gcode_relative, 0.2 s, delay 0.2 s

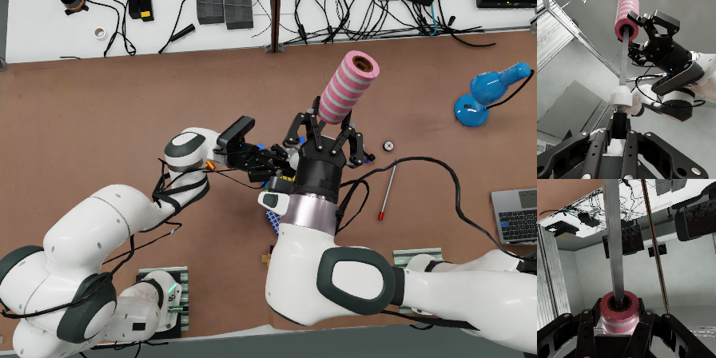R 428 -54 707, 94 -30 -13, 32 93 20, 57. L 353 9 508, -39 -81 44, -67 57 47, 23. Camera 237 72 1203, 14 -1 -99, -7 -100 0

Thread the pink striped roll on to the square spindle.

T1 G91 G1 X-0.4 Y0.4 Z-2.0 A1.0 B-0.8 C2.5 S16.4
T2 G91 G1 X0.0 Y0.0 Z0.0 A0.0 B0.0 C0.0 S0.0
